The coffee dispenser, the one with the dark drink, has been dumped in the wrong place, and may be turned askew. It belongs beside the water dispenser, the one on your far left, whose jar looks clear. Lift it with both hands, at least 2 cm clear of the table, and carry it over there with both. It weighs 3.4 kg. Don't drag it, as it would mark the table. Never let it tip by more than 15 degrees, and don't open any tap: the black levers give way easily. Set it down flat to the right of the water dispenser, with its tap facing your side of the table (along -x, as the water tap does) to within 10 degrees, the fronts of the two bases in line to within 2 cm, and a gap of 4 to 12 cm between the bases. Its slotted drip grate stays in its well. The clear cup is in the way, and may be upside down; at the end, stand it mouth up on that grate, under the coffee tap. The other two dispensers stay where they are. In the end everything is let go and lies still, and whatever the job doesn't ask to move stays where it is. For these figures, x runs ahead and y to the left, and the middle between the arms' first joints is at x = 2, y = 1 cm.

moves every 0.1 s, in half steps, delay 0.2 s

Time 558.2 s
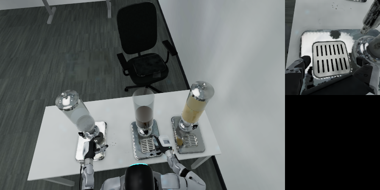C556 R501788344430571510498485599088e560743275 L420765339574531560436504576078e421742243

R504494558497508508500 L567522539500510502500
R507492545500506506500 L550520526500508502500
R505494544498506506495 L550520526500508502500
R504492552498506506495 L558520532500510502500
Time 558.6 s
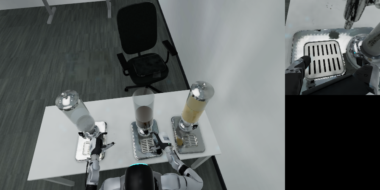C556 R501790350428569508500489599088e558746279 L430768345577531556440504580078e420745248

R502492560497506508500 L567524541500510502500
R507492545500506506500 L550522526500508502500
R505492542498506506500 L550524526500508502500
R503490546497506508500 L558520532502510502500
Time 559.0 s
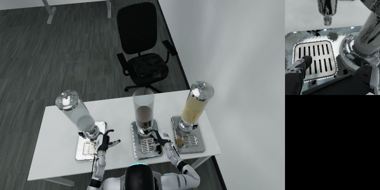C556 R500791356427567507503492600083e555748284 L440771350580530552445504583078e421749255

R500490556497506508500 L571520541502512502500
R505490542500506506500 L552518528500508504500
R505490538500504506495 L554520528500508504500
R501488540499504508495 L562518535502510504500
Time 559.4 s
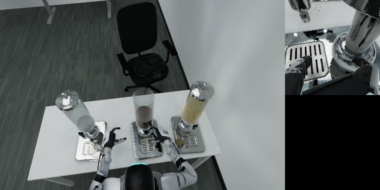C556 R500793362425566507505496600083e553749288 L449774356583529547449505586078e423753262

R499488546497504508500 L575520542504514502500
R501488536500504506500 L554516528502510504500
R501488534500504506500 L556514526504510504500
R499486534499504508500 L564508533506512504500
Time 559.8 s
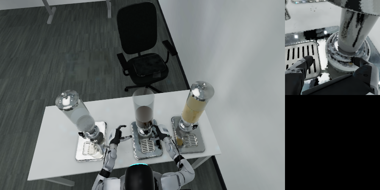C556 R500794366424565506507499600079e550750291 L459778361585529543453506588078e427756270

R499484536499504508500 L570510535506514502500
R500484530502504506500 L554508526504512504500
R500482526502502506500 L549504522504510504500
R498480526504502506500 L545498521506510502500
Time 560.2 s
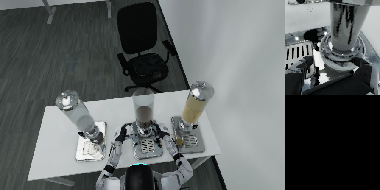C556 R500795369423563505508502600079e548750294 L467781366587530539458506590078e431758276

R498478526504502506500 L543496519506508502500
R498478524504502506500 L539494517506508502500
R498478524504502506500 L537492515508508503500
R496478522504502506500 L533490512508508503500
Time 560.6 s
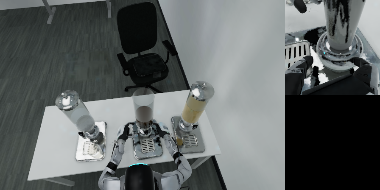C556 R500796371423563505509503600079e547750295 L472784369588530537460506591078e433759280

R498478522504504504500 L533488512508508503500
R496476522504502504500 L533486514508508503500
R496476522504502504500 L535486515508508503500
R496476522504502506500 L531486510508508503500
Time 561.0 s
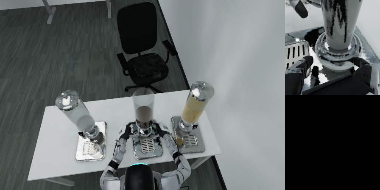C556 R500796372422563505509503600079e546751296 L474785370589530536461506592078e435759282

R497478518504502506500 L527484508506508502500
R499478518504502506500 L524482506508506503500
R497474518506502504500 L524482506508506503500
R497476518506502504500 L522484504506506502500
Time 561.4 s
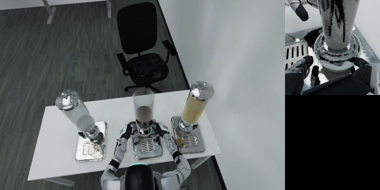C556 R500796372422563505509504599079e546750297 L476786371589530535462506592078e436759283

R499478516504502504500 L522484504506506502500
R503482512 L518486503504506502500
R503490508 L512490503
R502496504 L506494500
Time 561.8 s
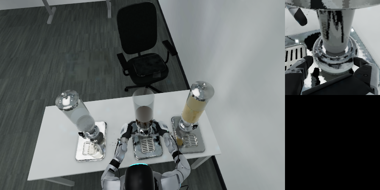C556 R499794374421561506510503600078e546750297 L478784372589530534463504593078e436759284

hold
hold
hold
hold
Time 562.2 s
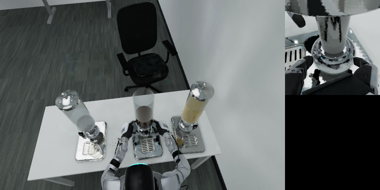C556 R499793374421561507510502599078e546750297 L479783372590530533465503593078e437758284

R484498503 L516500507
R470496504 L529500512
R472498504 L523504512
R474500500 L518508507
R474504498 L516508507
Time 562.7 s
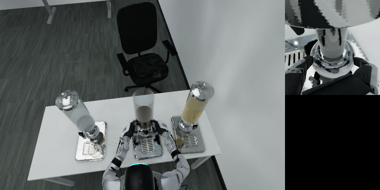C556 R497792375420560507511503599078e544751298 L482783373590529532465503594078e438759286

R472506496 L518506507
R474506496 L516504507
R476508494500496496500 L514504507
R475510492500496496500 L514504505
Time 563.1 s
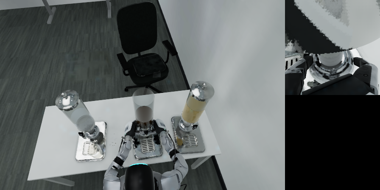C556 R494791377420559508512503599078e543751299 L485783374590530533465503594078e441759288

R473510492500496496500 L516504505
R477510492500496496500 L514504505
R483510491500494496460 L508504505500498502460
R487510489500494496460 L502504502500498502460
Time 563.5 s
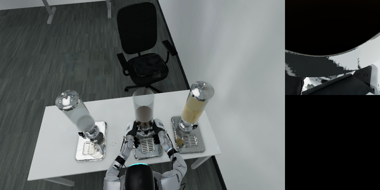C556 R491791377420559509513502599078e541752300 L488783375590530533465503594078e443758289

R490508495502498494479 L502502500500500500483
R492506495502498494482 L502502500500500500482
R492506495502498496482 L502502500500500500482
R492506497502498496482
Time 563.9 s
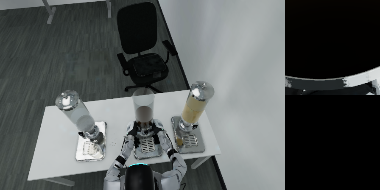C556 R490792376420559507511503599052e541752300 L488783376589530533464503593053e443758289

R492506497
R492506495
R492506495
R492506497
R492506497
R492506495
R492506495
R492506497
R495490508508500497490 L499484508506498500490
R501472518514502497490 L497466516512498501490
R504454528518504497490 L494448524518496501490
R507436537524504500490 L492428529524496500490
R511416545528506500490 L487408535528496498490
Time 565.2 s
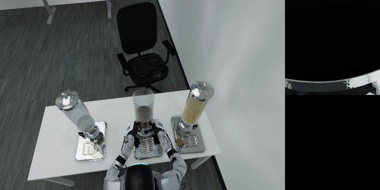C556 R490792376420560507511503599053e541752300 L488783376589530533464503593053e443758289

R512396553534506503490 L487388541534494497490
R512380551534506503490 L485370539534494497490
R512362549536504503490 L483354537536492497490
R512368551536506503490 L483360539536492497490
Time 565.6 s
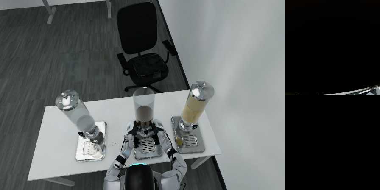C556 R490791376421561506511505599053e542751300 L488783375589532532465504594053e443758290

R512370551536506503490 L483360539538492497490
R510372549534508503490 L481362537536492499490
R513386545532508504490 L481376535534490497490
R513398545534508505490 L481388535534490497490
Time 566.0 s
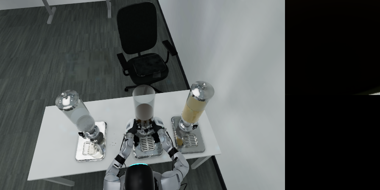C556 R490783377422562507510503599053e544749300 L488775376589532532465503594053e442757291

R513406547534506505490 L481396537534490497490
R513408547534508505490 L481398537534492497490
R515410547534508505490 L483398537536492497490
R515408547534508505490 L483398537536492497490
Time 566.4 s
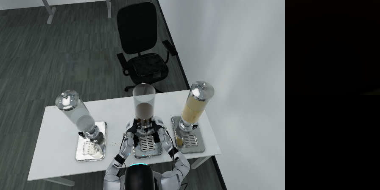C556 R490781376422562506510503599053e545749300 L488773376589532532465503594053e442757291

R515408547534508505490 L483398537536492497490
R515408547534508505490 L483400537536492497490
R504410548534508505490 L473400536536492497490
R496410550534508505490 L465400538536492497490
R474410550534510505490 L443398538536494497490
R458410551536512503490 L425398539534496497490
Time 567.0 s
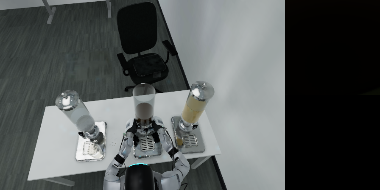C556 R489781376421561506511503599052e544749301 L487773376589533532465503594053e441757291

R440412552536512503490 L407400539534496497490
R436416551534514501490 L405402539533498494490
R458420549534512499490 L425404537533496494490
R456422547534512499490 L425406537533496492490
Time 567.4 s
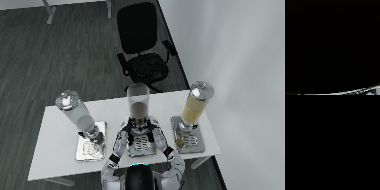C556 R479780378420560508513503599052e538751303 L477772377589533530468502595053e435755290

R446420548536512499490 L417406536533498492490
R454420549536512499490 L423402536533498494490
R460418547536512499490 L429398537535496493490
R456416547538512499490 L425396537535496493490
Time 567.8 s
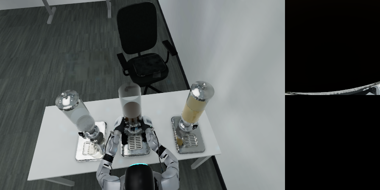C556 R468781378421560510516505599052e528751306 L466773378590533527470503595053e429753289

R458424547536510499490 L427402537533496492490
R472428548538508499490 L441406536533496490490
R490438547538506497490 L461414537535494491490
R497444546538506497490 L471418538535492493490
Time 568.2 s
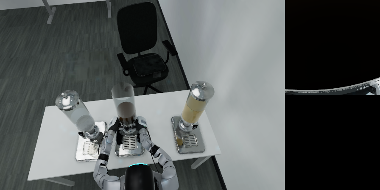C556 R460782378421560511519506598052e520751308 L458774378591533525472504596053e426751288

R503446546540504497490 L475422538535492493490
R503448546540504499490 L477422540537492493490
R503450540538504499490 L481424537535494493490
R503454536534504499490 L484428533531494494490
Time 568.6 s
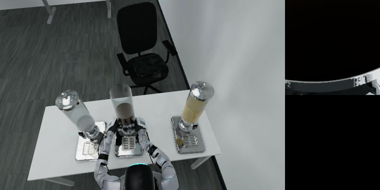C556 R458786378421560511519506598052e517751307 L456779378591532525472505596053e427751289

R504462524528504496490 L490442521524496496490
R503468516524502496490 L495450516520498496490
R501460520526502496490 L495442518522498496490
R501468516520500497490 L499452514518498495490
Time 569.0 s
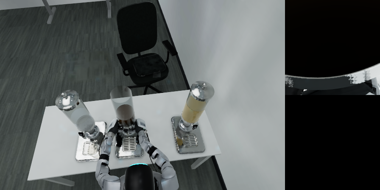C556 R458791378421560511519507598052e517752306 L456783377591532525472506596053e429752289

R499476510518500497490 L503462510514500495490
R499482508514500495490 L506470506512500497490
R500486504512500495490 L508476505508500497490
R500484506512498495490 L508474507508502497490
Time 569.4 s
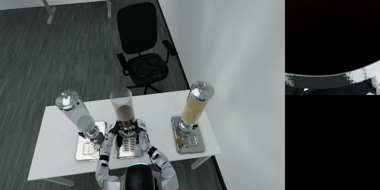C556 R459791377421560512519506598052e517753306 L456783377591531526471504596053e429753288

R500488504512498495530 L506478504508502497530
R502492502510498495530 L506484502506502496530
R504496500510498495517 L506488500506504496517
R495506490504496496505 L506494498504504496506
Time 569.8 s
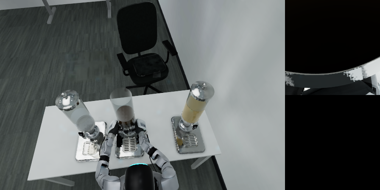C556 R459791378421560514520504598061e517753305 L456783376591531527471504596061e429753288

R495510486504494496500 L504498496
R495512486502494494500 L504500496500502496500
R491510485502494494500 L504498496
R489506487502494494500
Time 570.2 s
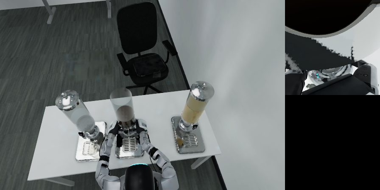C556 R461791378421560516522503598069e518753305 L457783376592531526472503596070e429753288

R487506485502494494500
R487506485502492496500 L500496500
R487506487502492496500 L500496500
R485504487502494496500
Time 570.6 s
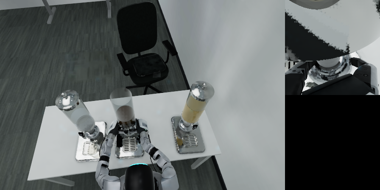C556 R462791378422560516522503597069e518753305 L457784376592531525473503596070e429753287

R493504491
R496502496
R496500498
hold
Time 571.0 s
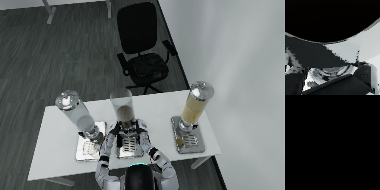C556 R461792377422561515520502598069e518753305 L457784375592530525473503596070e429753287

hold
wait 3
R506500498 L474498494
R512500497 L453498486
R520498496 L434496475500498502505
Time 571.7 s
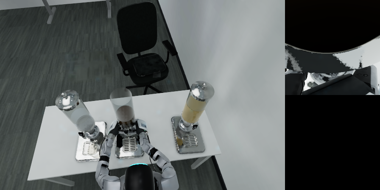C556 R461792377422561515520502598069e519754304 L457783375592529525473503596070e428753287

R531500494 L424496466498494502505
R529500494 L434490469498494500500
R525496494 L448470466500490498510
R527496494 L453458460500486500510
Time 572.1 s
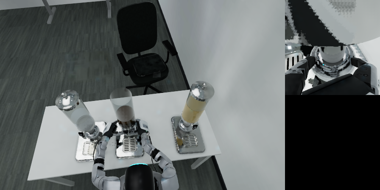C556 R464792375423561515520502598069e522755303 L446783370592530526472504596071e424752282

R529496492 L449450454500482500506
R520496496 L466460477502486500500
R520494496 L464460477502484500509
R527494492 L452462466500482502509
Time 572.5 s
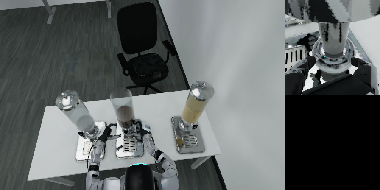C556 R468792374423562514519501598069e526756301 L438777363590530532465504594078e419750272

R533492490 L441458452498478504506
R524492496 L458464473502484502500
R522486496 L456466473502484502507
R529482492 L445472462500480502507
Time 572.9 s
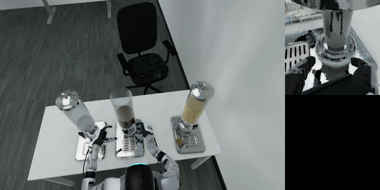C556 R472792372423562514518501598069e530756299 L432772356587531539457504590084e416746263

R535478489 L434470447500476504505
R533474488 L432470447502474504505
R535472491 L430472447502474506505
R536470495502504504500 L428476446500474506500
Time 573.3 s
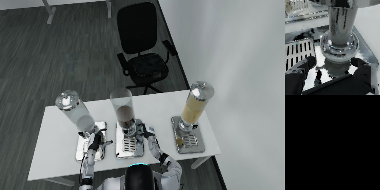C556 R475790368423563512517502599069e535756297 L425767348582530548448505586088e416743253

R536470497502504504500 L428482444500474506500
R534470497500506504500 L428488443500474506500
R532472496500506504500 L428492441500476506500
R532474498500506504500 L430500441500476506500
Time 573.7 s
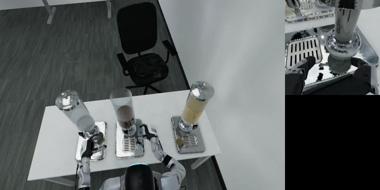C556 R479787365423562512516502599069e540756294 L415765338574532559437505577089e419739243

R532476500502506504500 L430512439498476506500
R530476502502506504500 L429520437498476506500
R530476504502506502500 L436540443496480506500
R528478504 L447552452494482506500
